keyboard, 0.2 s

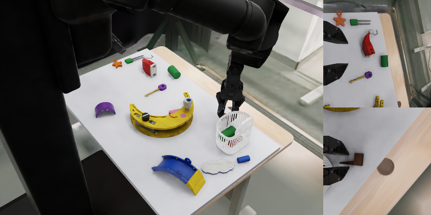R 250 866 885, 1 100 2, 97 -1 -22, 26. L -158 721 1126, 52 82 23, 39 1 -92, 45. Camera 898, 0 68 73, 100 0 0

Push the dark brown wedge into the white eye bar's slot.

R> d1 f6 w1 x1
